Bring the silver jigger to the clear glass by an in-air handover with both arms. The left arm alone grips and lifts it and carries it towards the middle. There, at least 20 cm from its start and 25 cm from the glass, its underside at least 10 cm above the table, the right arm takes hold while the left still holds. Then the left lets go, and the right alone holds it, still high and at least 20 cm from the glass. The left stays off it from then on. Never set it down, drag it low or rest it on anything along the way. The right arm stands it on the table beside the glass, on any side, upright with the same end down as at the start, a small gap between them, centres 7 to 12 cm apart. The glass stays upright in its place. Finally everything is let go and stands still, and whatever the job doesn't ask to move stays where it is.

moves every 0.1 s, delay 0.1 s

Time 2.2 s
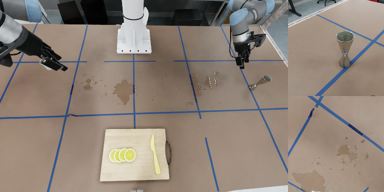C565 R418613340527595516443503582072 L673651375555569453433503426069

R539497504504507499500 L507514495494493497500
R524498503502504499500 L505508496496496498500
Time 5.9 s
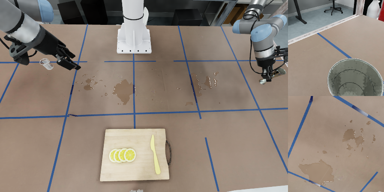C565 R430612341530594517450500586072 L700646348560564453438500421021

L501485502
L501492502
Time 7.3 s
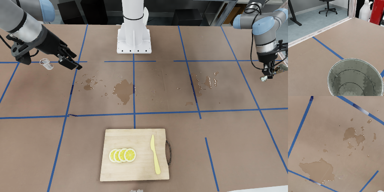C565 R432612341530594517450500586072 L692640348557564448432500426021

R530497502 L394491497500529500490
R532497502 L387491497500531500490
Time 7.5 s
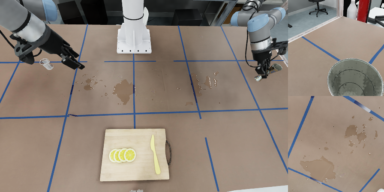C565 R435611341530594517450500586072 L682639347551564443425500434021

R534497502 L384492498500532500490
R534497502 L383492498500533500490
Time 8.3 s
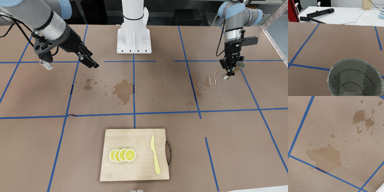C565 R451610342530594517450500586072 L626636346514565425402500482021

R534497503 L380495498500533500490
R534497502 L380495499499533500490
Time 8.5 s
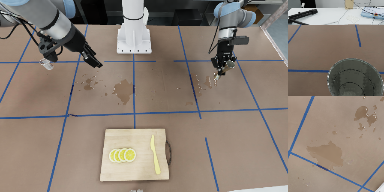C565 R455609343530594517450500586072 L612635346504565424400500495021

R534497502 L380496499500533501490
R534497502 L380497499500533501490
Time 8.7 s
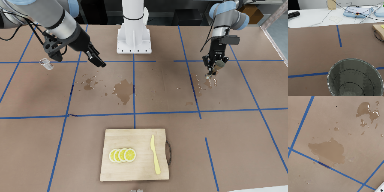C565 R459609343530594517450500586072 L598635346493565424400500509021

R535497502 L380497499500533501490
R535497503 L380497499500533500490
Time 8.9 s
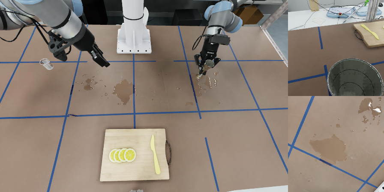C565 R463609343530594517450500586072 L584634346483565426403500522021

R535496503 L380497500499533500490
R534496503 L381497499499533500490
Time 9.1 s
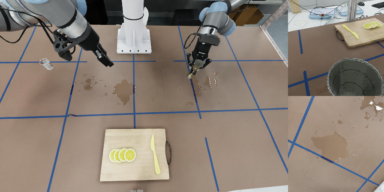C565 R467608343530594517450500586072 L569634346473565429407500536021

R534496503 L381497499499533500490
R534497502 L381497499499532500490
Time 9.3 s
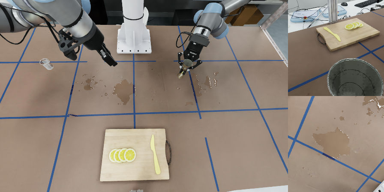C565 R471608344530594517450500586072 L555634346463565433412500548021

R534497502 L381497499500532500490
R534497502 L382497499500532500490
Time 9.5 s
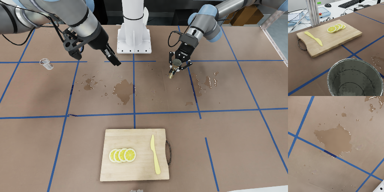C565 R475607344530594517450500586072 L541634346455565439420500560021

R534497503 L382497499500533501490
R535496503 L382498499500533501490
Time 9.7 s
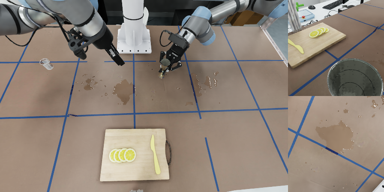C565 R479607344530594517450500586072 L527634346447565445428500570021

R532497503 L392498499500526501490
R529497502 L402497499500519500490
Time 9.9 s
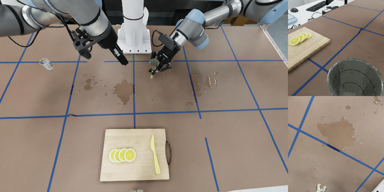C565 R483607344530594517450500586072 L513634346440565453439500579021

R523498502 L423497499499512500490
R518498501 L440498499500507500490
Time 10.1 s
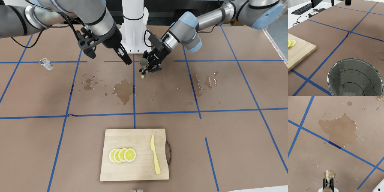C565 R486606345530594517450500586072 L501634345435564459446500584021

R512499501 L460499500500504500490
R508499501 L475500501
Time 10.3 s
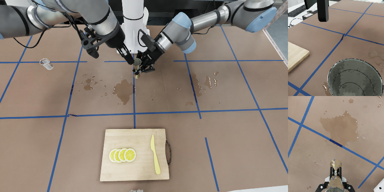C565 R489606345530594517450500586072 L493633345434564461449500586021

R505499500 L486500501
R503500500 L492501501
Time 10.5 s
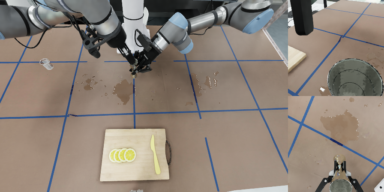C565 R490606345530594517450500586072 L490633345434564462450500587021

L496501502
L497501501
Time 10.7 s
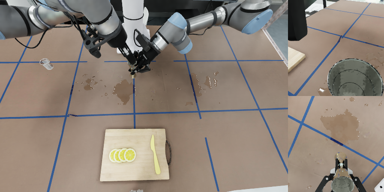C565 R490606345530594517450500586072 L489633345434564462450500587021

hold
hold
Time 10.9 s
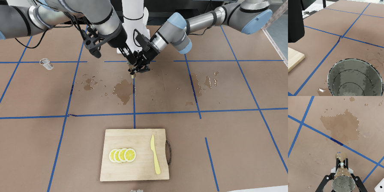C565 R490606345530594517450500586072 L488633345434564462450500587021

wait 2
R501507501
R501514503
R503524505
R503533506
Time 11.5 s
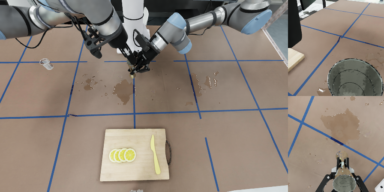C565 R491607345530594517450500586072 L488634345434564462450500587021

R503533506
R504530505
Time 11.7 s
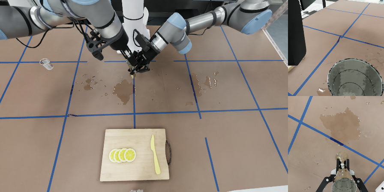C565 R491611346530594517450500586072 L488634345434564462450500587021

R502521503500500501460
R501514502500500501460
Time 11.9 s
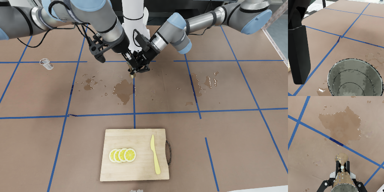C565 R492614347530594517450500586072 L488634345434564462450500587021

R500508501500501500460
R499505501
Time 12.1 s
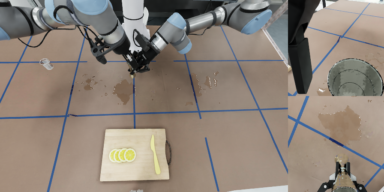C565 R492616347530594517450500586067 L488634345434564462450500587021

R499503500500501500460
R499502500500500500460
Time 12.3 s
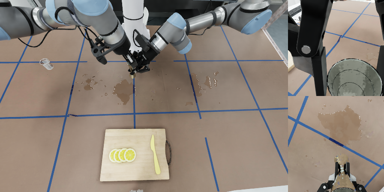C565 R492616347530594517450500587047 L488634345434565462450500587021

R499502500500500500460 L499498501
R499502499500500500460 L499498501
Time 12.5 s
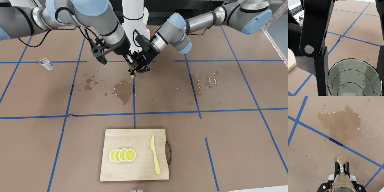C565 R492617347530594517450500587046 L488634345434565462450500587021

R499502499500500500460 L499498501
R499502499 L499498501
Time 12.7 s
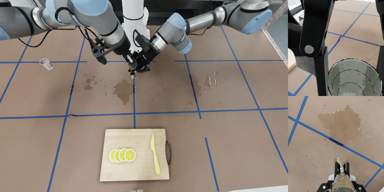C565 R492617347530594517450500587046 L488634345434565462450500587021

R498501500 L499498501
R498501500 L499498501
R498501500 L499498501
R498501500 L499498501
R498501499 L499497501
R498501499 L499497501500500501540
R498501499 L499497501500500501540
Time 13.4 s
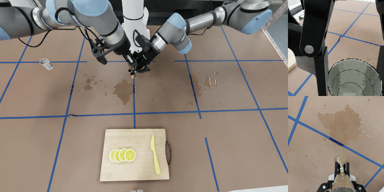C565 R492617347530594517450500587046 L489634345434565462450500587021

R498501499 L499497501500500501540
R498501499 L499497501500500501540
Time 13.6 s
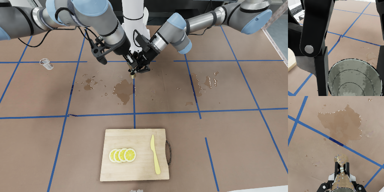C565 R492617347530594517450500587046 L489634345434565462450500587022

R498501499 L505495504500500500540
R498501500 L512495507500500500530
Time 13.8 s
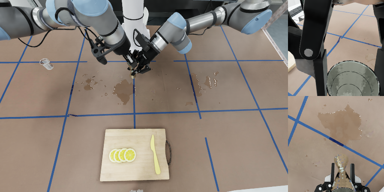C565 R492617347530594517450501587046 L488633345433564462450500587046

R488501501 L524490514500500499516
R479501503 L535486520500500499508
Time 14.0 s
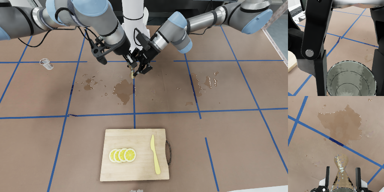C565 R492617347530594517450500587046 L489632346433564462450499587061

R460500508 L549480528500500499507
R443499511 L560475534
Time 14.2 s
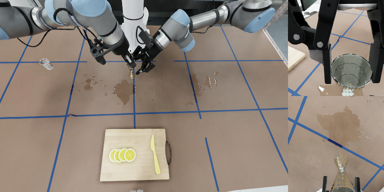C565 R490617347530594517450500587046 L493631348433564462450499587067

R424499515 L560474534
R409499518 L557475532
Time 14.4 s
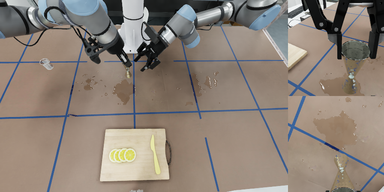C565 R484617349530594517450500587046 L500628352433564462450499587069

R398499521 L546479526
R392499522 L537484520
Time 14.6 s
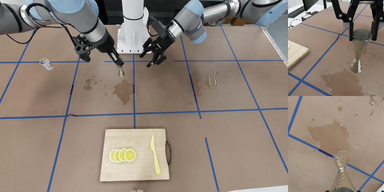C565 R474618351530594517450500587046 L507624356433564462450499587069

R389499523 L524490513
R388499524 L515494508
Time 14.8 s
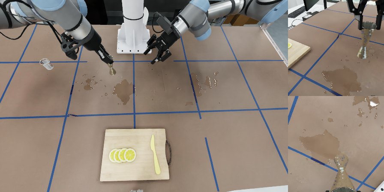C565 R461618353530594517450500587046 L511622359433564462450499587069

R388500524 L508498504
R388500525 L505500502
